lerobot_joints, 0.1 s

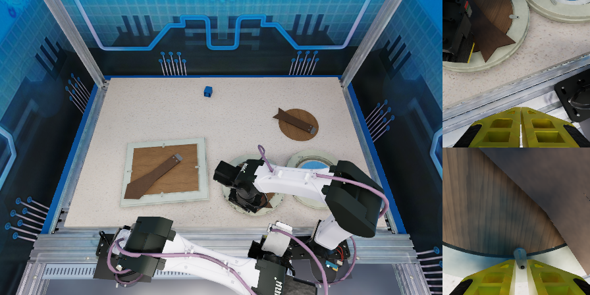R joints 58 95 57 -53 0 91, 132 -71 33, -1 -1 -100, -51 -86 1, 8. L joints -101 121 101 -65 -44 -81, 1 -132 124, 65 -25 -72, -37 -93 -1, 0. Camera -108 4 844, 50 0 -87, 0 -100 0
{"right_j1.pos": 58.5, "right_j2.pos": 95.0, "right_j3.pos": 57.2, "right_j4.pos": -52.8, "right_j5.pos": 0.2, "right_j6.pos": 91.3, "right_grip.pos": 9, "left_j1.pos": -101.2, "left_j2.pos": 120.6, "left_j3.pos": 101.3, "left_j4.pos": -65.1, "left_j5.pos": -43.9, "left_j6.pos": -81.0, "left_grip.pos": 0}

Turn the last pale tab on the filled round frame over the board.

{"right_j1.pos": 58.3, "right_j2.pos": 95.7, "right_j3.pos": 56.8, "right_j4.pos": -51.9, "right_j5.pos": 0.7, "right_j6.pos": 93.2, "right_grip.pos": 8, "left_j1.pos": -101.2, "left_j2.pos": 120.6, "left_j3.pos": 101.3, "left_j4.pos": -65.0, "left_j5.pos": -43.9, "left_j6.pos": -81.0, "left_grip.pos": 0}
